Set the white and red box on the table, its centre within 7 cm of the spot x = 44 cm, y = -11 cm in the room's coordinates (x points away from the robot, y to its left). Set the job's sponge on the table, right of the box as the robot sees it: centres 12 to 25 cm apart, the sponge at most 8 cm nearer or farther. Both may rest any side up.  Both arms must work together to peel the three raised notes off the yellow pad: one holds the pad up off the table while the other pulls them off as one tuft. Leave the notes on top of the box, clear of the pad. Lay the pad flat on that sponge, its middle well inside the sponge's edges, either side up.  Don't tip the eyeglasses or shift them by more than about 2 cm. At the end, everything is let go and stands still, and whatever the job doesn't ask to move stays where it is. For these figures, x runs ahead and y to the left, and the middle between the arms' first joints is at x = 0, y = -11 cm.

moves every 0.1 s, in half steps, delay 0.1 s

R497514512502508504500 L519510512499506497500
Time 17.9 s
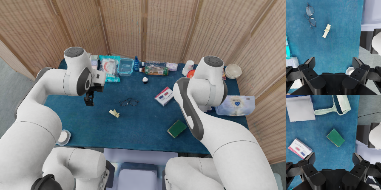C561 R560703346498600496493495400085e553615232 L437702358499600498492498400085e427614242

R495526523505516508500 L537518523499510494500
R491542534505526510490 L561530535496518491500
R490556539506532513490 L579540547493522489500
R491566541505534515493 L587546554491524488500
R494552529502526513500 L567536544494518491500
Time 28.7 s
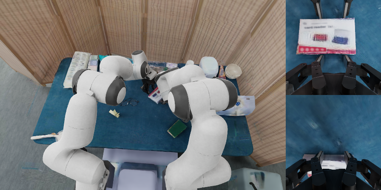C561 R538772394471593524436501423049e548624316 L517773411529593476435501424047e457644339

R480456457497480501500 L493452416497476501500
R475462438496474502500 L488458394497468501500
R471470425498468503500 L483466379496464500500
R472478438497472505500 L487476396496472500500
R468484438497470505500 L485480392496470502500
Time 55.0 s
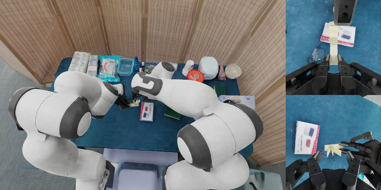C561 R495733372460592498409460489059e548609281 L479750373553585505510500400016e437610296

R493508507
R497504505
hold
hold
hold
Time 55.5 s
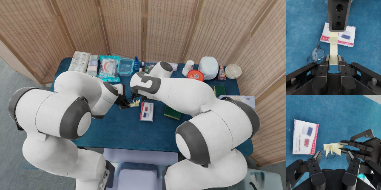C561 R493735373460592498409460491059e547609284 L479751373553585505510500400016e437610296

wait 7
R500508500
R497518501
R492534502
R486548500
R482556498
R480558497
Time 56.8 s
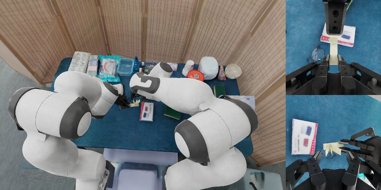C561 R493737374460591499409460492059e546610285 L479751373553585505510500400016e437610296

R485546498
R490534501
R496520502501496498488
R500512504501496498488
R501508506500496500474
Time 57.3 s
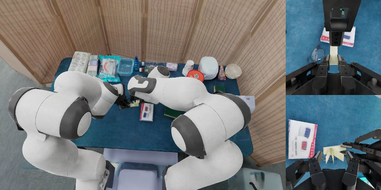C561 R491742373460592498408460493051e545611290 L479750373553585505510500400016e437610296

R504508505500496500482
R507508504500496500468
R511508505500496500478
R511510505500496500483
R514510504500496500493
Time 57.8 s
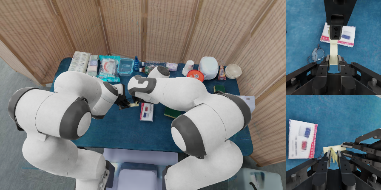C561 R491742373460592498408460493014e545611290 L479750373553585505510500400016e437610296

R512510503500496500487
R512510503500494500492
R511510502500494500495
R510510504
R508510503
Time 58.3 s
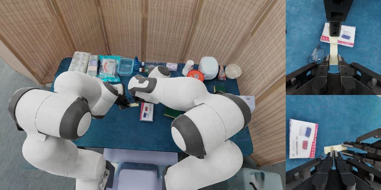C561 R492742374460592498408460493003e545611290 L479750373553585505510500400016e437610296

R508510503
R508510503
R506508501
R504508500
hold
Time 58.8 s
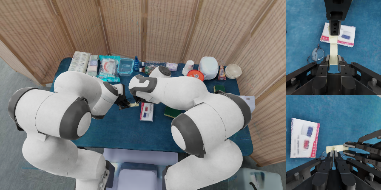C561 R493743374461592498409461491003e545611290 L479750373553585505510500400016e437610296

R500492500
R502480501
R512468503 L488498500
R522456502 L478494498
R533452499 L471492498
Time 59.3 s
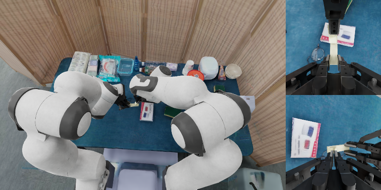C561 R494743374460592497409460491003e545611291 L478750373553585505510500400016e437610296

R537452497 L469492497
R534458495 L473490498
R528464489 L478492498
R520474487 L485494498
R512480484 L484494499
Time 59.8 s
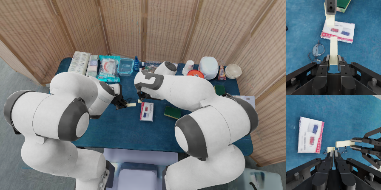C561 R499738376459591498409459492003e547610287 L474749372553585505510499400016e435609294

R509486485 L482494498
R508488484 L479494499
R508488484 L477492500
R508488484 L481494500
R507490485 L487494502
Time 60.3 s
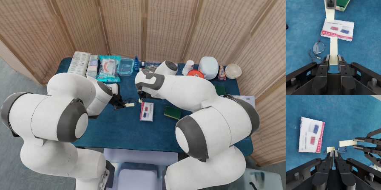C561 R499737376460591497409459491003e548610286 L471749372553585505510499400016e435609293

R506492487 L493496500
R504494490 L496498500
R500498496 L497498501
L496498502
L496498502
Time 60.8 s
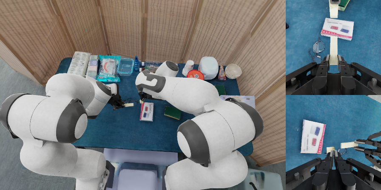C561 R501735374460592497409460490003e548609283 L470748372553585505510499400016e434609292

R496502502
R496502502
R496502502
R496502502
R496502502
R496502502
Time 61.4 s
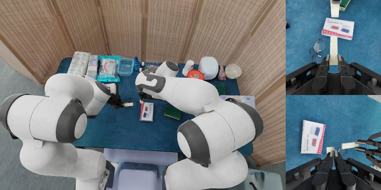C561 R500735374461592497409460491003e548609283 L470748372553585505510499401016e434609292

R498502503
R500502504
R500502504
R500502504
R500502504
R498502503
R498502503
R498500503
R500500504
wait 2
